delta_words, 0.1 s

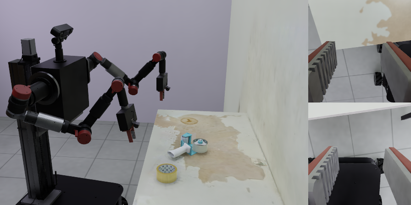R -110 748 1529, 20 98 -6, -26 -1 -97, 35. L 54 754 2157, 0 100 0, -25 0 -97, 35. Base. Head 0 32. Camera 869, 0 34 94, 100 0 0

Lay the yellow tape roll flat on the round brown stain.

R right 0 tipaway 0 close 1 L right 0 close 1 B510498498
